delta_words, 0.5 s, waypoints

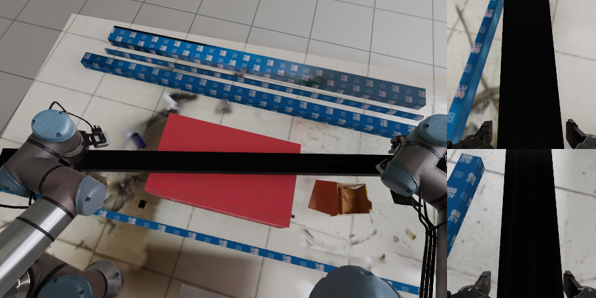R 582 776 212, 31 95 -1, -2 -1 -100, 88. L -477 772 230, -31 95 1, 2 -1 100, 88. Camera 938, 0 94 33, 100 0 0

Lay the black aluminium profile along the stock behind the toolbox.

R down 1 near 1 tipaway 0 close 41 L right 0 ccw 1 close 42
